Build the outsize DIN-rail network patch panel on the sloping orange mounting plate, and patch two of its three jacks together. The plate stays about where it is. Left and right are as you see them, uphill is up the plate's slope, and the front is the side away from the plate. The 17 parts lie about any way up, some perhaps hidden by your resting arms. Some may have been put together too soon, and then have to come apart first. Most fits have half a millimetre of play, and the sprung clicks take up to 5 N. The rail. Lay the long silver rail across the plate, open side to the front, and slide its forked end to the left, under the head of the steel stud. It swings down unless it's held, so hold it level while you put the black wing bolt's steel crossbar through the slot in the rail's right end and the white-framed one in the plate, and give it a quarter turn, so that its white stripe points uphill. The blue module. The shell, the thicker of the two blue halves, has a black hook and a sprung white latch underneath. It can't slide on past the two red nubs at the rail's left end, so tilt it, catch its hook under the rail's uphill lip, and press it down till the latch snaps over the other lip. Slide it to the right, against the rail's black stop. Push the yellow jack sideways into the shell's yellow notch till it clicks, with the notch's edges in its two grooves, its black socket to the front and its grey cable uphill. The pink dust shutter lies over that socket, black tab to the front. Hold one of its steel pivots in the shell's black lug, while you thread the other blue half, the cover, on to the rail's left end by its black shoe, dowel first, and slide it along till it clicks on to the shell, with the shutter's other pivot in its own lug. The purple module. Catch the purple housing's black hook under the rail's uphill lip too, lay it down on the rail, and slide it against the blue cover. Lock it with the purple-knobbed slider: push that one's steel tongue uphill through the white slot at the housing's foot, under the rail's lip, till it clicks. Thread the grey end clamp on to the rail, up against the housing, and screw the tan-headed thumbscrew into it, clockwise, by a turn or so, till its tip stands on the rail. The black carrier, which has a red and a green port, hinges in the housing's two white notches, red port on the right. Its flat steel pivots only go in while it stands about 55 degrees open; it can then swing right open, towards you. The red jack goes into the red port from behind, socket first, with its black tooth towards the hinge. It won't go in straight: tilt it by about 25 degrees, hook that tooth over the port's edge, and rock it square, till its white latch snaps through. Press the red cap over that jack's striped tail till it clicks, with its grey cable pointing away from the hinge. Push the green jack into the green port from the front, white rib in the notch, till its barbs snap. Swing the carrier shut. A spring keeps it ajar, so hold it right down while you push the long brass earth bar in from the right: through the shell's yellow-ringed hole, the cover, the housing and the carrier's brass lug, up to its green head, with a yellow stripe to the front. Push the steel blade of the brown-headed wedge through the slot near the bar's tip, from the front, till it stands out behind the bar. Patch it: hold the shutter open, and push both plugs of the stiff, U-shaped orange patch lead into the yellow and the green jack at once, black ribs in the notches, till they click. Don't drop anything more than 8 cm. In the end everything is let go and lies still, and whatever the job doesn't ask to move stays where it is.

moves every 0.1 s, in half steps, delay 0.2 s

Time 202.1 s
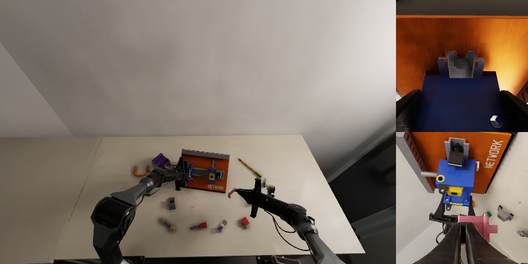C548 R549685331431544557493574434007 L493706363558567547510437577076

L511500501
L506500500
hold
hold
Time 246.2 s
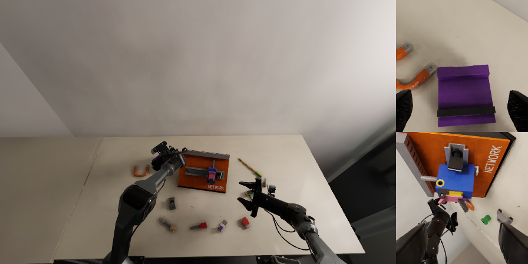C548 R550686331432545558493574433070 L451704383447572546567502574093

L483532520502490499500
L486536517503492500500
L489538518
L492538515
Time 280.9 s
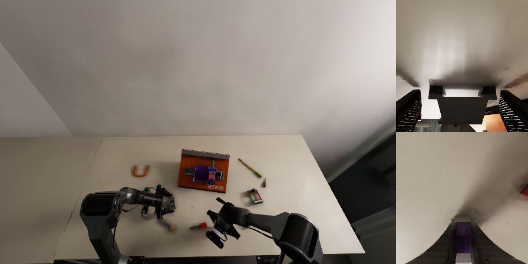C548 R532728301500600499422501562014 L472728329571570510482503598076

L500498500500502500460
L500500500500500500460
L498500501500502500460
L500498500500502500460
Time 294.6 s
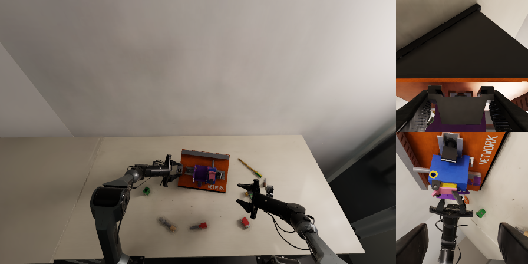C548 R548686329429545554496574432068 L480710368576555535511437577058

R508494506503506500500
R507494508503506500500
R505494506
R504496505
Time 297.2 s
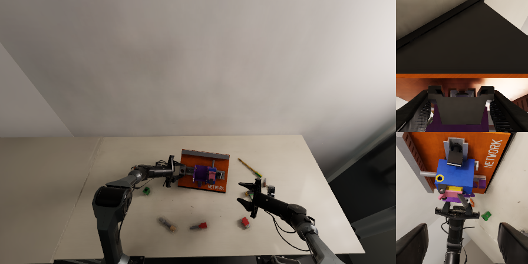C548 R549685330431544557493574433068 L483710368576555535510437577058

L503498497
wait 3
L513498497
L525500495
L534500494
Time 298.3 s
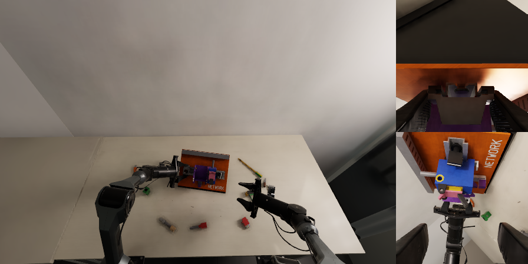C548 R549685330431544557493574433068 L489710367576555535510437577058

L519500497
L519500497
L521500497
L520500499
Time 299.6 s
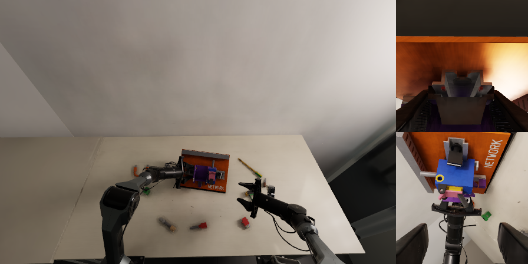C548 R549685330431544557493574433068 L496710366575555535510437577058

hold
L503500500502502499517
L503498500502502499517
L500498500502500499510
L494496502
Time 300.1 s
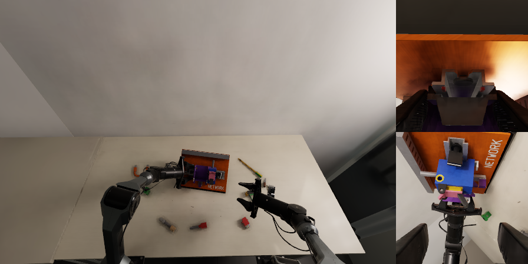C548 R549685330431544557493574433068 L497710366576555534511437577069

L493496504
L494496502
L496498501
hold
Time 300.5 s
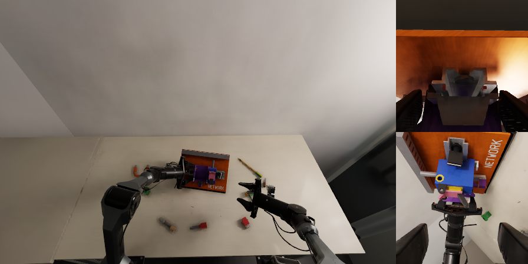C548 R549685330431544557493574433068 L498710366576555534511437577074

hold
hold
hold
hold
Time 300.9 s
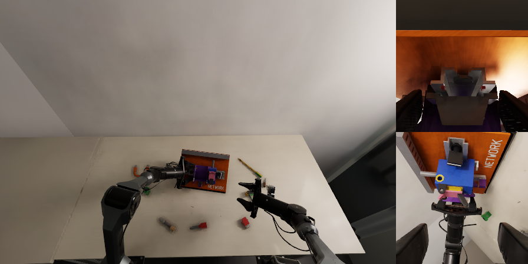C548 R549685330431544557493574433068 L498710366576555534511437577074

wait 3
R482502497500486494500 L487490498
R464506494500472487500 L476484494
R430514486502444475494 L457468484501502502500
R408524479500422463494 L444460474504506505500
R396536471503410455490 L419440467517514517500
R395542464505404451493 L401426464529522531500
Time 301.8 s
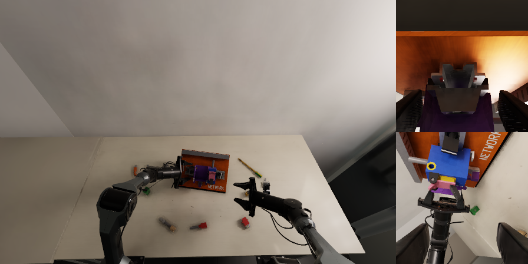C548 R542686329425550545511575435065 L493707365576554535510436576074

R397550460510404450490 L377422458539528548500
R400554460514404449494 L363426454544530560500
R401558461519406449491 L351440446539526570500
R401560464525408449493 L344448441533522575500
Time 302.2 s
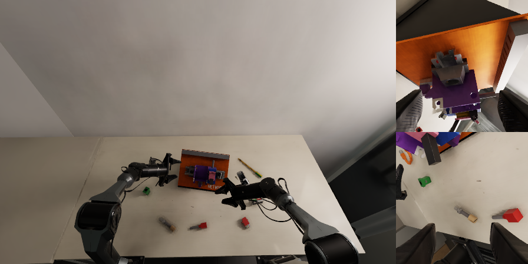C548 R525692324428568508560569459052 L476693360571560538529427562074

R398560467534410450490 L340458437525514579500
R395562466538410452493 L339460435521510580500
R384560463546412455495 L338460431517504578496
R378558460550414460500 L340458427511498577500
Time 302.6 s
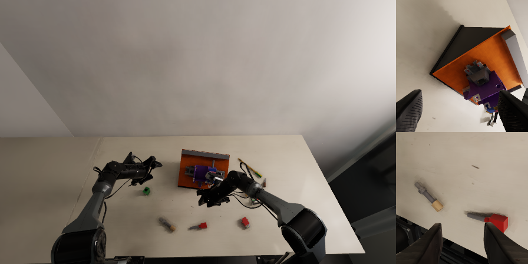C548 R507701319450586488586551510040 L451683351549575544563435543074

R368552450557418465500 L342454420507492576500
R362548444559420470500 L345452414503488577500
R379548448553436478500 L351446409500484574500
R400550457544450483500 L358444406497482571500
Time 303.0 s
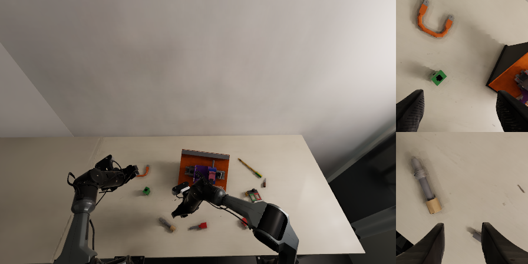C548 R486710311474596495574524562037 L426675338516586549584463539071

R441546477528472489500 L387450420496482556500
R468540496516488494500 L414458437497486545500
R485524505507498499500 L449472468499492527500
R488512508 L471482488502496514500
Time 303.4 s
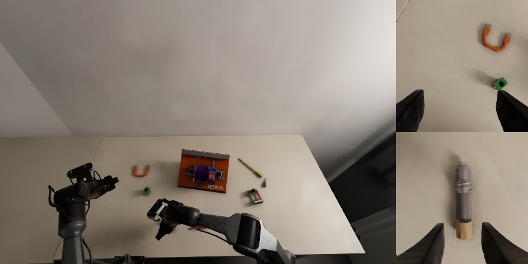C548 R472717303482598508554503584037 L407668324484587547588491546071

R488504505 L486488502501498507500
R491502505 L490490503502498506500
R493502504 L491490505
R493502504 L490490506504498505500
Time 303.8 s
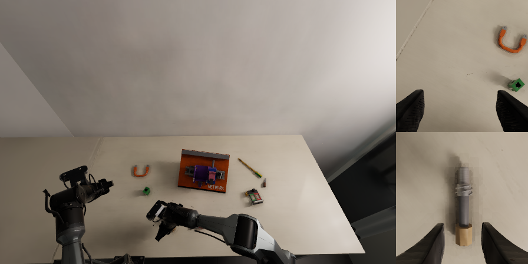C548 R471720303483598510553501585037 L402666319475585546587500549071

R493502504 L492490507
R496502501 L494492508
L495494507
L497496505
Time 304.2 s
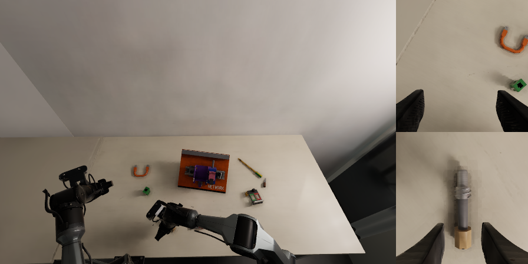C548 R471720303483598511554500584037 L401665319474585545587501549071

L498498504
hold
hold
hold
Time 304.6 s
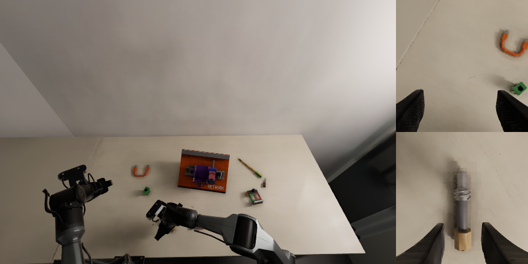C548 R470720304482598511554500584037 L401664320473584547587501549071

hold
R498508501
R497518503
R495528504
R497532505
R497530505
R500522503
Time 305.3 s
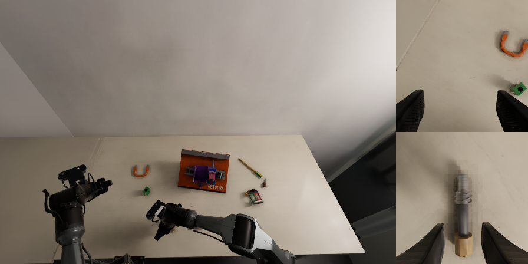C548 R470722304482598511554500584037 L401664320473584547587501549071

R501518502
R500518503
R500520503
R503524503
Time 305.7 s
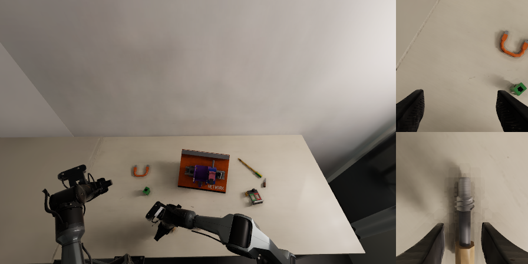C548 R469726304482598511554500584037 L401664320473584547587501549071

R501520504
R503514503
R504510502
R504506502
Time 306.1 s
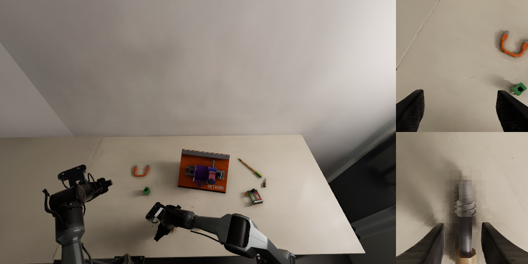C548 R468728304482598511554500584037 L401664320473584547587501549071

R504506502
R507506502
R504504502
R504504502
hold
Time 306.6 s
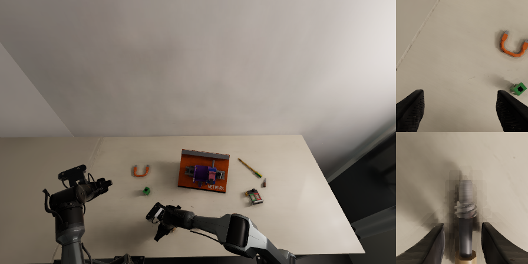C548 R468729304482598511554500584037 L401664320473584547587501549071

hold
R501500502500502500463
R501500502500502500463
R500500500500500500478
R500500500500500500490
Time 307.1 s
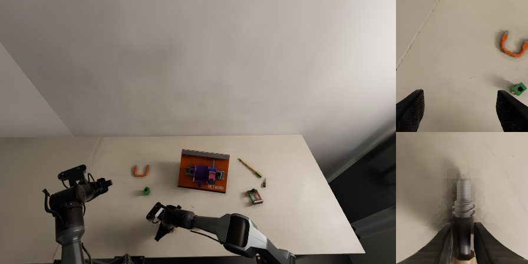C548 R469729305482598511554500584017 L401664320473584547587501549071

R500500500500500500490
R500500500500500500490
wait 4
R500492500 L514506507495508504500
R500482500 L526512512492516507500
R503466500496504501490 L555522524486532515492
R507450502493508504490 L577532531483544523492
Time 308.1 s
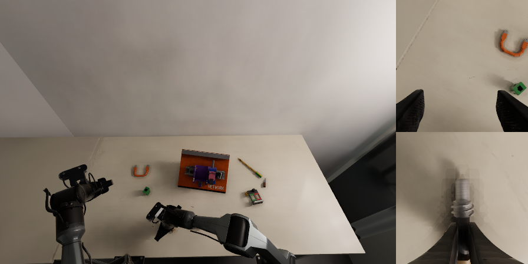C548 R469729305482598511554500584012 L401665320473584547587501549071

R516438507475528514490 L595536531482554528491
R523432509459546522490 L603536530483558533494
R527430513445564531490 L607530527490560535492
R530432516439572534490 L610526524496562538494
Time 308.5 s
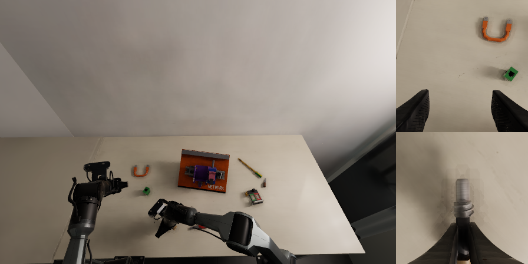C548 R471725306481598507561506579012 L415668326475585547596516523060

R524424524439576539490 L618520517501564538492
R517416533441578542490 L624516512506564537494
R515406545444580545490 L632510503512566535492
R514400554447580548490 L636506496516568534494
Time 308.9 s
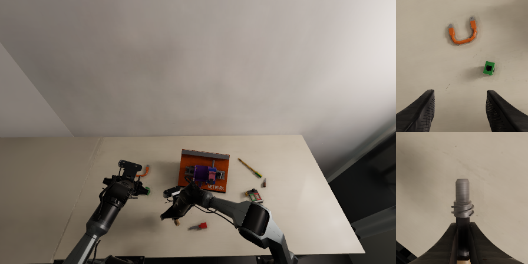C548 R476717310467594490581534549012 L431671330476582553594533491051

R519396565448582550490 L643502483522570531500
R523392573452582552490 L647498471525570529500
R532392580455580552490 L647494456529570525500
R539390585458578552490 L647492445530570522500
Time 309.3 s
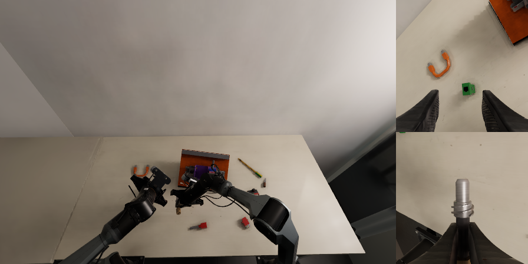C548 R481703320438577486578561489012 L458671330488571569573554457043

R536408572467564544490 L620500455526558515500
R530424556475548535490 L596508470520546511500
R515450529487526522490 L553516494514526507500
R503466510493512514490 L523520509507512505500
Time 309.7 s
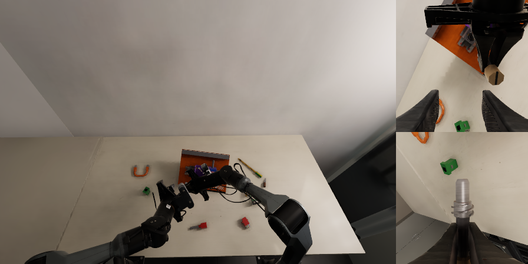C548 R487689334419559503549570447012 L482670323510560580547568444043

R496476498498504510490 L505516509503504503500
R495478497501502507490 L500510506
R495478497501500507490 L494508502
R495478497502500506490 L491506502
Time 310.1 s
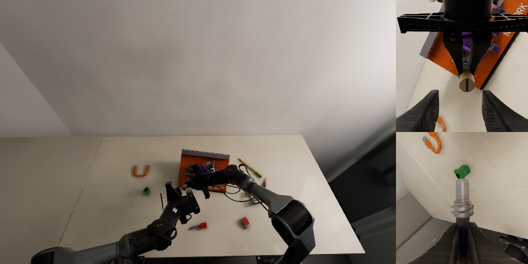C548 R489687337417555507541569440012 L488671323516557581541570442043

R495480497 L491506502
R496488498 L491506502
R497494497 L493506501
R497496497 L496504501
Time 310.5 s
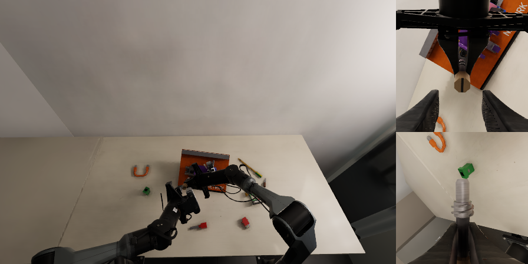C548 R489685337416553509538570440012 L488672323516557581541571442043

R497498497
hold
hold
hold
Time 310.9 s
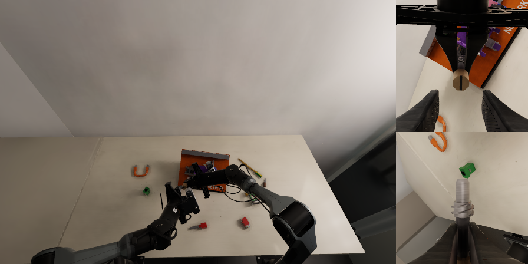C548 R489684337416553509538571440012 L487672323516557581541571442043

L500504506500502500500
L500510513502504499500
L504516520
L509520526
L510514518
L509514516
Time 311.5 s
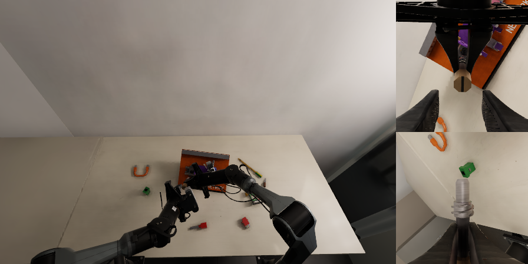C548 R489684337415553508538571440012 L487674326516556581540571443043

L507512515
L507512518
L505508512
L506508510
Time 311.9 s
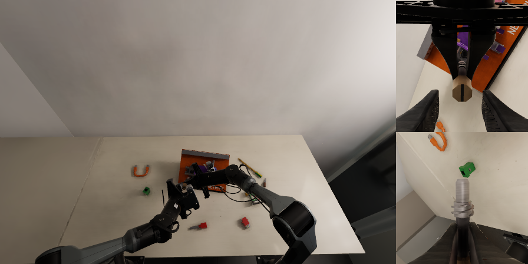C548 R489684337415553508538571440012 L488676329517556581540571443043

L506508510
L506510513
L506512513
L505508509
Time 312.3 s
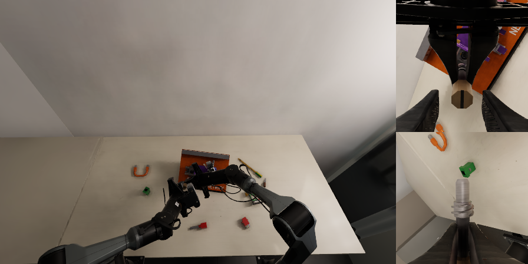C548 R489684337415553508538571441012 L488678331517556581540571443043

L504504505
hold
hold
hold
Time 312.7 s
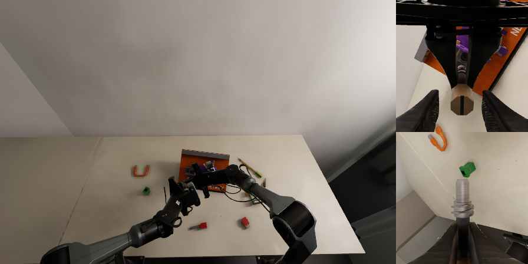C548 R489684337415553508538571441012 L489679332517556581540571443043

L503500500500500500460
L501500502500500500460
L500500500500500500472
L500500500500500500482
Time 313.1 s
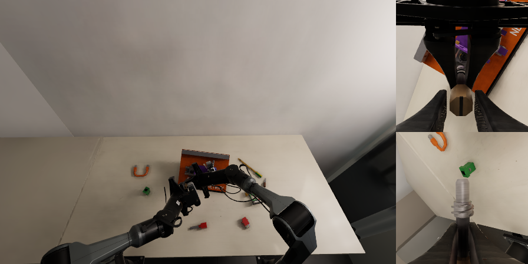C548 R489684337415553508538571441012 L489679332517556581540571442024

L500500500500500500482
L500500500500500500482
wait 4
R500500500500500500514
R500498500500500500514
R513492500500500500511
R524486498
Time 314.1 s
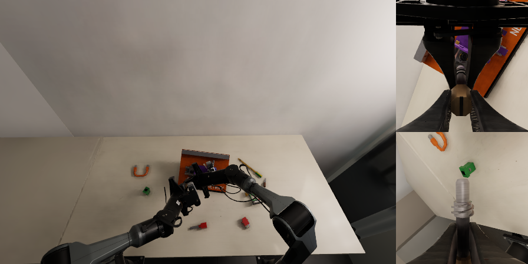C548 R489684337415553508538571441018 L489679332517556581540571442019

R530484495
R526494496
R534496497
R544494493
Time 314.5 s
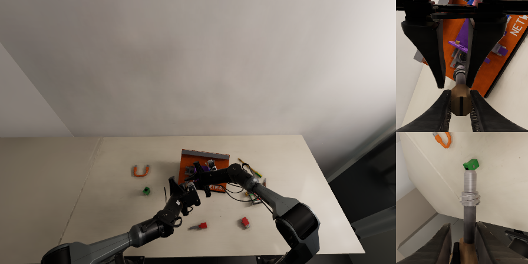C548 R490680337414551509537572442024 L489679332517556581540571442020

R539498496496500495500
R526504496
R513512497
R509512498
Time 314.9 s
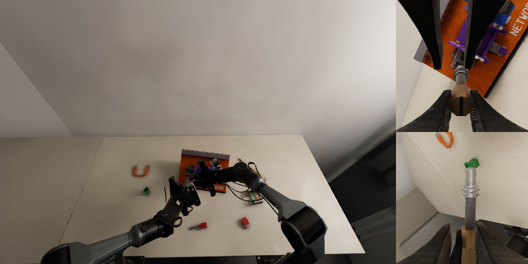C548 R495678337414551509537572442024 L489679332517556581540571442020

R509512498
R509512498
R507510499
R504506499
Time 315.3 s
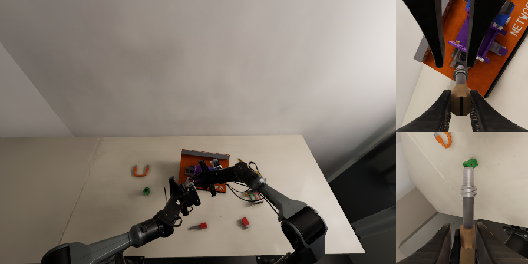C548 R496678337415551508537571441024 L489679332517556581540571442020

R503504500
hold
hold
hold
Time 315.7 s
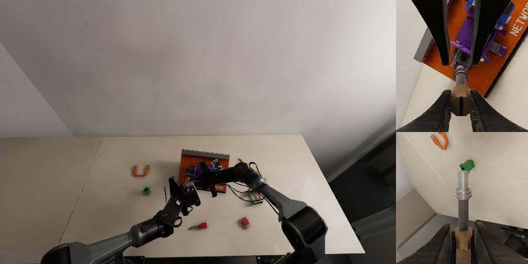C548 R496679337415552508538571440024 L489679332517556581540571442020

hold
R522500505500506500506 L500500503495492491490
R548500509501512502506 L502500506493484482490
R598500513501524504518 L503502513483466462490
R634500514501534507516 L504500520479452444490
R657506505502546509526 L505500525474440433490
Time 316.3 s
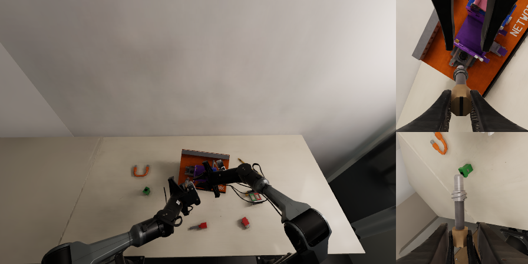C548 R500679337416553510537570439030 L489680332516557581543569442020

R664510491503550510518 L507500526473434428490
R659518474505554512516 L507502526473432428490
R653524463508558512508 L507502526473430428490
R615522462509548511500 L505504525474428430490
